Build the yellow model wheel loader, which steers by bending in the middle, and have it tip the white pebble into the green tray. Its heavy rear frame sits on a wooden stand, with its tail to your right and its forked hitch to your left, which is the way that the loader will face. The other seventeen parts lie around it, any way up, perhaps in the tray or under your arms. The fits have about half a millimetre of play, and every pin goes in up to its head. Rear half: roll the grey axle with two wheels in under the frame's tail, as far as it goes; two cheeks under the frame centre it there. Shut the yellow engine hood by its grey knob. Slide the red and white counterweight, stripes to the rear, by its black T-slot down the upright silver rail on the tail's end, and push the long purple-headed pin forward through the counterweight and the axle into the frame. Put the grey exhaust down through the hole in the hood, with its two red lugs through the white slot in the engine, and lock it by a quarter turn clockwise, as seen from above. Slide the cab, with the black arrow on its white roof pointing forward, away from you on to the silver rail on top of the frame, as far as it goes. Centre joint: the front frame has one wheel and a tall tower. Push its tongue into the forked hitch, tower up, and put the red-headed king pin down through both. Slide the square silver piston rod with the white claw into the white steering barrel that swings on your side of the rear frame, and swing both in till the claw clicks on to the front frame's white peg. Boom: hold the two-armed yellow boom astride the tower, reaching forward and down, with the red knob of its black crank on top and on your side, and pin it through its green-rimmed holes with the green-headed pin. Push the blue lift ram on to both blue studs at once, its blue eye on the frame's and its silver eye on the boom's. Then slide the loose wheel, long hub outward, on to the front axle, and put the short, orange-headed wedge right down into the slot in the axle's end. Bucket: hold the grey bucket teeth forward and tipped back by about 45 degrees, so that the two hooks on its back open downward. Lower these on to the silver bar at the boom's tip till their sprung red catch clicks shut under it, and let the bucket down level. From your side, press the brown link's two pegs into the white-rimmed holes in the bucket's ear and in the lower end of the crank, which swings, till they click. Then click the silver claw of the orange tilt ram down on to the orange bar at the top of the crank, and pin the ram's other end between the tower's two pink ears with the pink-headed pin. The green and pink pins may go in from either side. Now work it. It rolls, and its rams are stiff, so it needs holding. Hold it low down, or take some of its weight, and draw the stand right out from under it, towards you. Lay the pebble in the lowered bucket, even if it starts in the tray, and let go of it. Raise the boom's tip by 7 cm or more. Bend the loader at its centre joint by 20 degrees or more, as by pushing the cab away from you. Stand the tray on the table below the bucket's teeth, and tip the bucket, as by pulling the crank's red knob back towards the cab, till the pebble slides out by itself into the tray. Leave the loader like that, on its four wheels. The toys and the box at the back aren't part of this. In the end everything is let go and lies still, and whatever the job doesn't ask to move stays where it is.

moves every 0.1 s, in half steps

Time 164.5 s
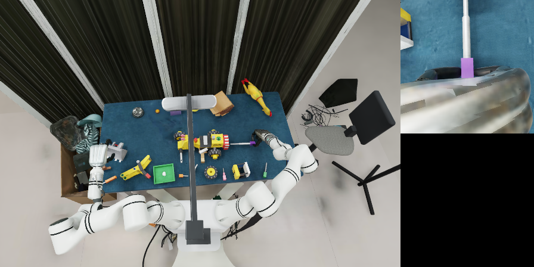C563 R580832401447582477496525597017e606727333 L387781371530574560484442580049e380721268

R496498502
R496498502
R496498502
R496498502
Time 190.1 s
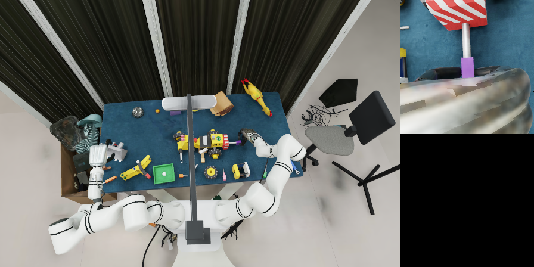C563 R559831403447582478495523597017e595723344 L387781371530574560484442580049e380721268

R496500504500492500490
R496502504500492502490
R496504502500494504490
R496504500500494506490
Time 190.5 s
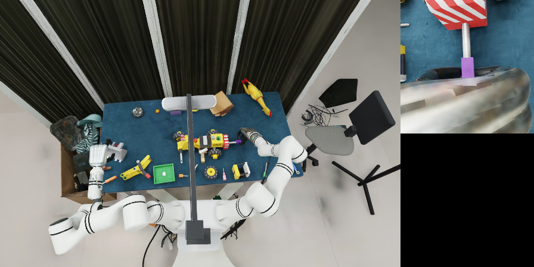C563 R559831403447581476491523597017e597725342 L387781371530574560484442580049e380721268

R496506498499498508490
R496506496497500508490
R495506494498504506490
R495504494500506504490
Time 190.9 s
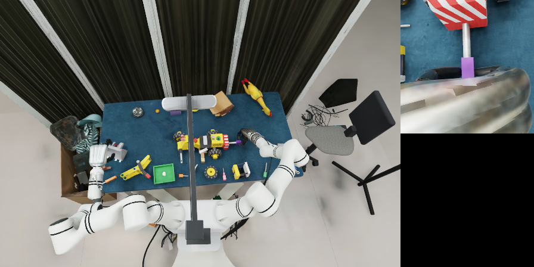C563 R559832403444579476491523597017e599727340 L387781371530574560484442580049e380721268

R495502494500508502490
R495500494498506500490
R496496498498502498490
R496494502500496496490
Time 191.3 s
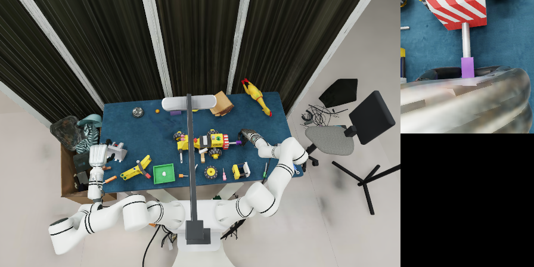C563 R559832403444580478494523597017e598726342 L387781371530574560484442580049e380721268

R496496502
hold
hold
hold
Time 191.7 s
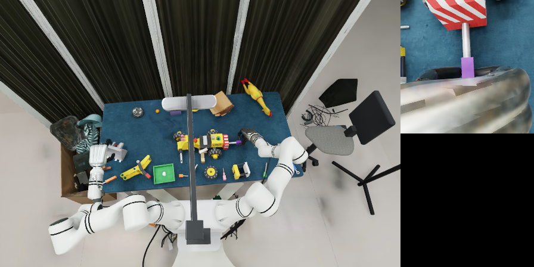C563 R559831403445580477493523597017e597725342 L387781371530574560484442580049e380721268

hold
hold
R500500500
hold
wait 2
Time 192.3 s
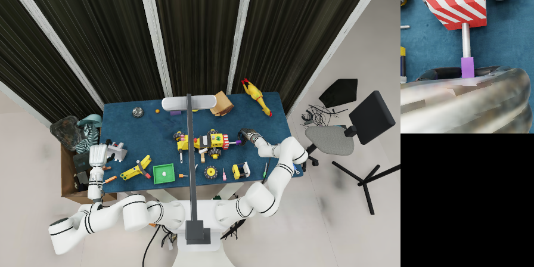C563 R559831403445580477493523597017e597725342 L387781371530574560484442580049e380721268

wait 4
R506500500500502498490
R510500499
R516500499500502496490
R520500500
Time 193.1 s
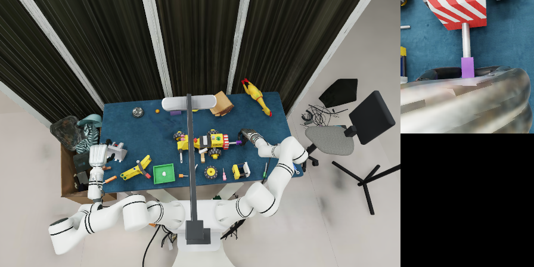C563 R560831402445580477493523597017e598725342 L387781371530574560484442580049e380721268

R532502503
R546502504
R556502505
R558502505500502494490
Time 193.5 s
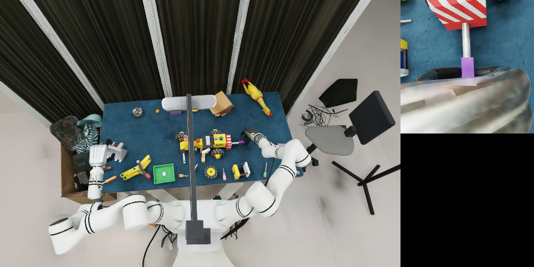C563 R565831403445580477494523597017e601726339 L387781371530574560484442580049e380721268

R558502505500502494490
R548502502
R540502499
R536504501
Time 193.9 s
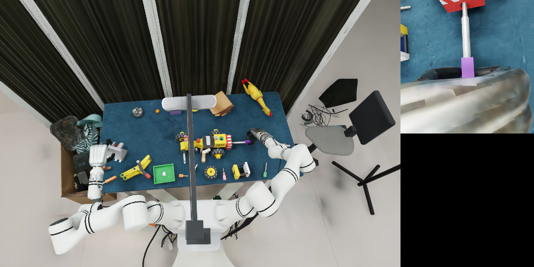C563 R574831403445581478495523597017e605728334 L387781371530574560484442580049e380721268

R528504500
R520504500
R516502499
R518502500
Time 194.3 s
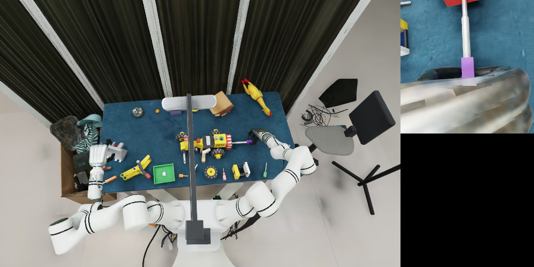C563 R576831404445581478495523597017e606730333 L387781371530574560484442580049e380721268

R524504500
R524504500
R520502500
R514500501
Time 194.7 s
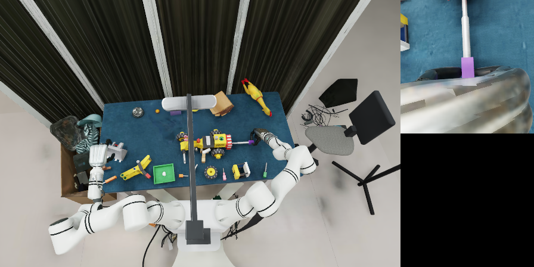C563 R579832403445581477495524597017e606729333 L387781371530574560484442580049e380721268

R512500501
R508498501
R508498501
R506500500
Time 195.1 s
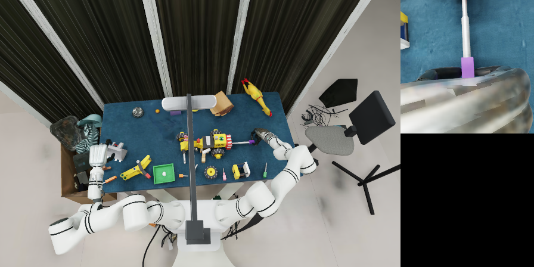C563 R580832403446581477495523597017e606729333 L387781371530574560484442580049e380721268

R506500500
R506500500
R506500500
R506500500
R506500500
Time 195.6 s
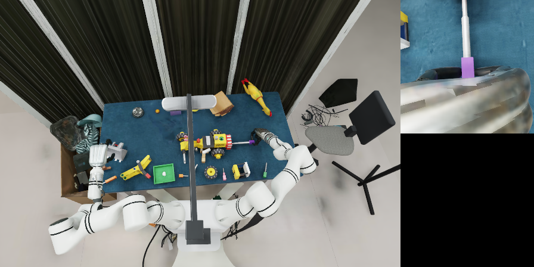C563 R580832403446581477495524597017e606729333 L387781371530574560484442580049e380721268

R504500500
R504500500
R504500500
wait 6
R508500503506502499490
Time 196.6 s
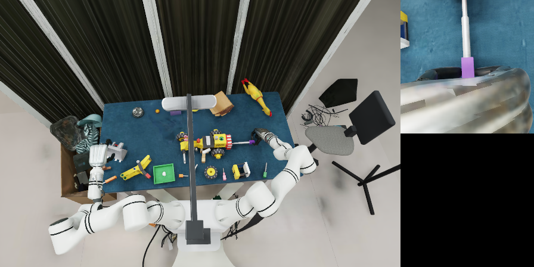C563 R581832404447582478494522597017e606730333 L387781371530574560484442580049e380721268

R514502503512502499490
R508504503512504503490
R508504505512502499490
R509500507512502501490
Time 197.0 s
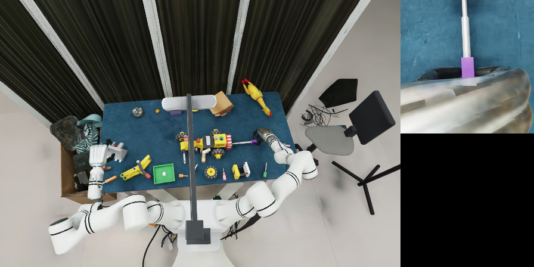C563 R584833404448584486496514599017e609733328 L387781371530574560484442580049e380721268

R508502505512502503490
R510504503512500497490
R508504503512500499490
R508500505512502501490
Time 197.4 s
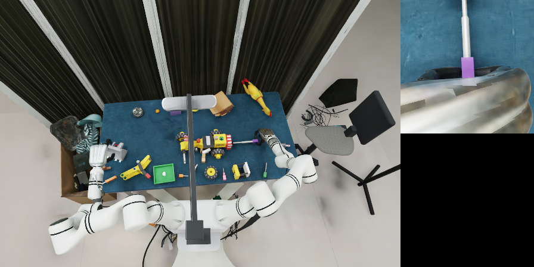C563 R586833405449586494496505600017e609737325 L387781371530574560484442580049e380721268

R512502505512500497490
R510504505512500499490
R510502505512500499490
R506508500508500499490
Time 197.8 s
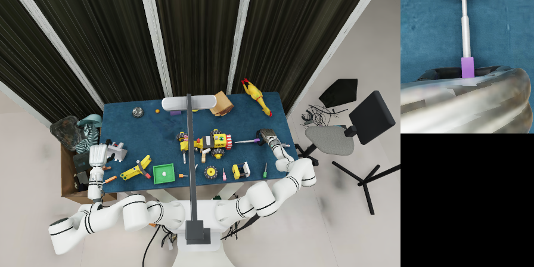C563 R589834406450587501497496600017e609741323 L387781371530574560484442580049e380721268

R504514500506500499490
R500514500
R498514498
R498512498
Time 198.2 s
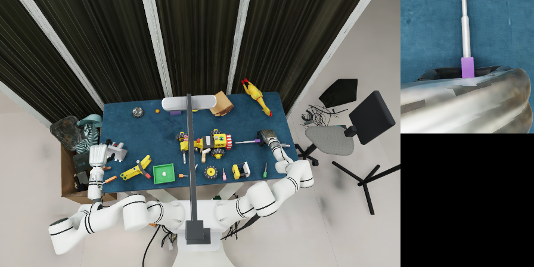C563 R590836406451587503497494600017e608744323 L387781371530574560484442580049e380721268

R496510498
R496508500
R496508500
R500500500
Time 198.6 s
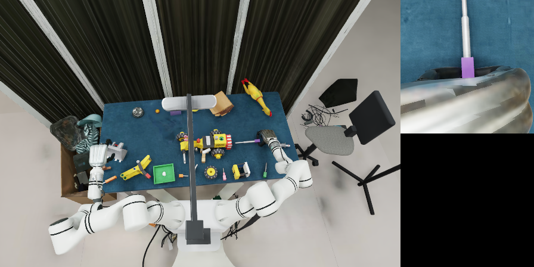C563 R590837407451587504497494600017e608745323 L387781371530574560484442580049e380721268

R500500500500500500490
hold
hold
hold
R498502500500500500515
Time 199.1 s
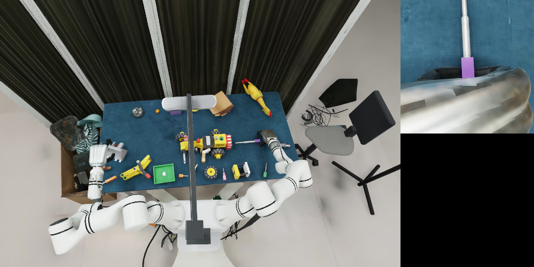C563 R590837407451587504497493600017e608745323 L387781371530574560484442580049e380721268

R498502500500500500515
R500500500500500500510
R500500500
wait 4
R504486498
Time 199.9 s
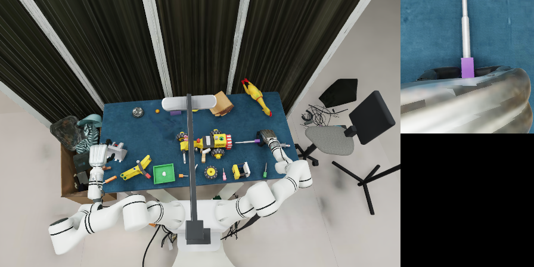C563 R589836407451587504497493600020e608745323 L387781371530574560484442580049e380721268

R508472499
R514466501
R512466499
R512466497
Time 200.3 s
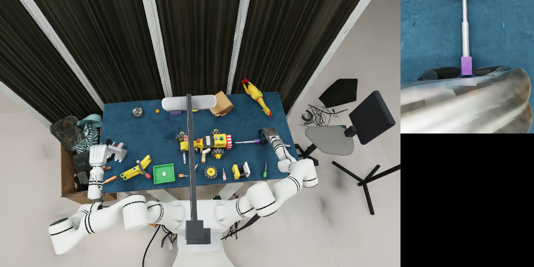C563 R591830407451587504497493600020e611739322 L387781371530574560484442580049e380721268

R512466499
R508482499
R502496500
hold
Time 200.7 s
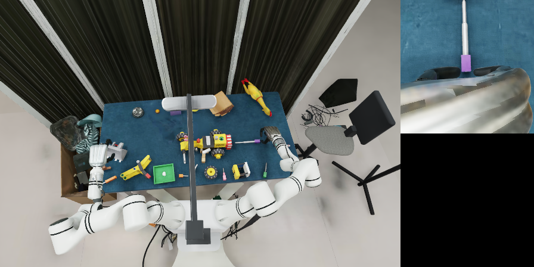C563 R593826407451587505497493600020e612736321 L387781371530574560484442580049e380721268

hold
hold
R472488496498500506522
R447474492497498510522
R436466493497498514511
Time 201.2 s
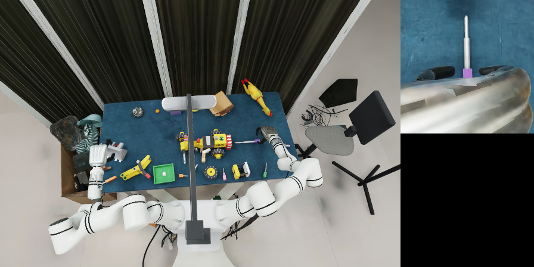C563 R585823406447585503496494600038e613733321 L387781371530574560484442580049e380721268

R466480495497500508500
R466482497497500508521
R448474494497500512521
R434468493497498514511
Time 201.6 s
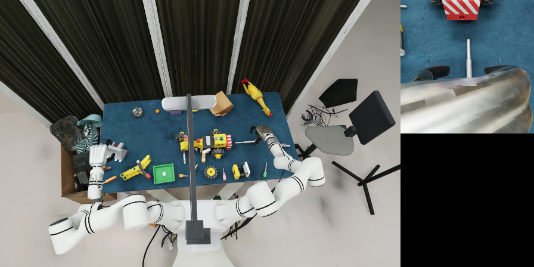C563 R575818404441581500495496600055e614730321 L387781371530574560484442580049e380721268

R462480497499498508500
R462478499499498508517
R448472496497498510517
R434466495497498512509
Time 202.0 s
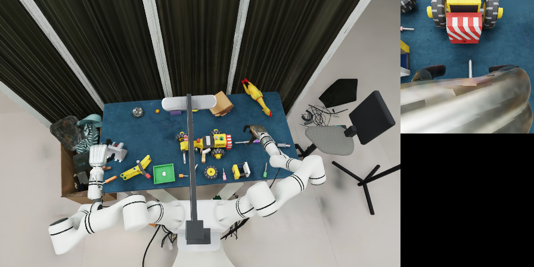C563 R565813403436577498494497600068e613728322 L387781371530574560484442580049e380721268

R462478497497500508500
R462478497499500508509
R450474496499500510509
R442472493497498512506
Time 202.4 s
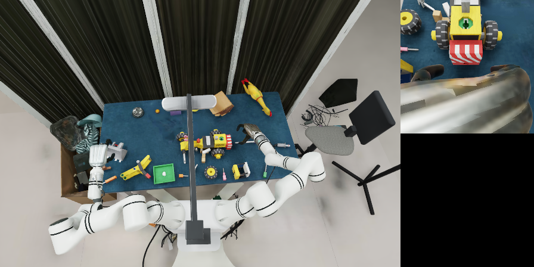C563 R555808402431572496493499600074e612726325 L387781371530574560484442580049e380721268

R464480497497500508500
R470494498
R470504498500500504500
R470506496
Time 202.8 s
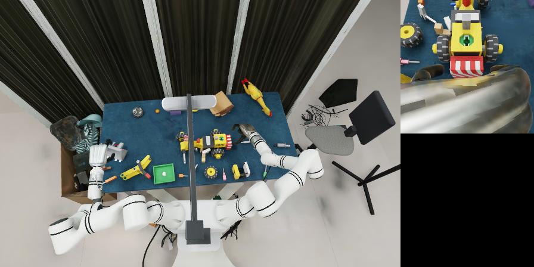C563 R548807401428570496493499600074e611725327 L387781371530574560484442580049e380721268

R478506498
R480504498500500502500
R482502499
R486502499
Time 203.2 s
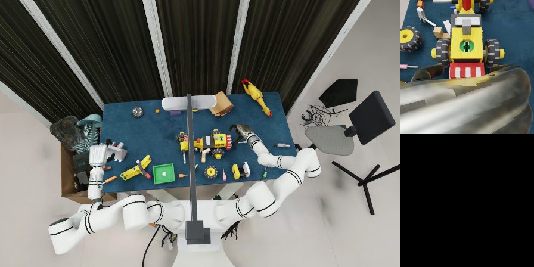C563 R544808401428569496493499600074e609727329 L387781371530574560484442580049e380721268

R486502499500500502500
R484504497
R488504497
R494502500
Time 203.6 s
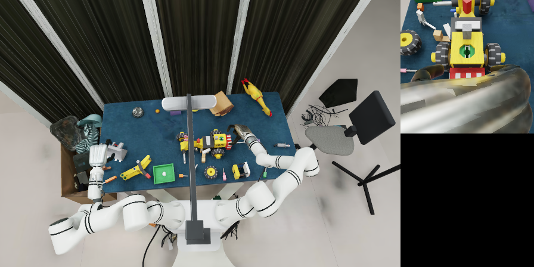C563 R542808400427568495493499600074e608728330 L387781371530574560484442580049e380721268

hold
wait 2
R496504500
R492508499
R490510499
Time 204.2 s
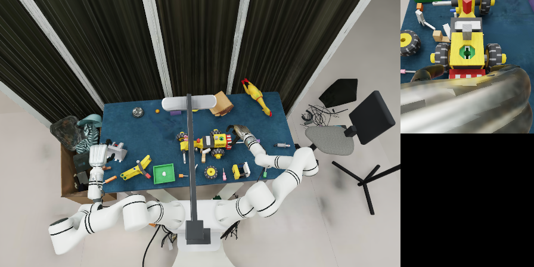C563 R541809400427568495493499600075e608729331 L387781371530574560484442580049e380721268

R490510499
R492508499
R492508499
R492508501
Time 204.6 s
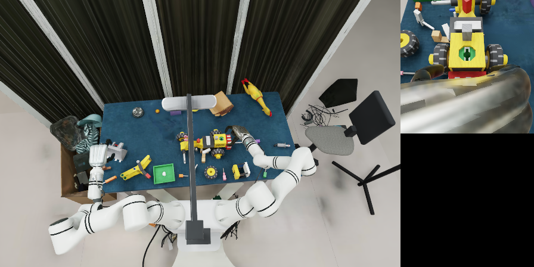C563 R539811400427568495493499600075e607731332 L387781371530574560484442580049e380721268

R490510499
R492508499
R492508499
R490508499
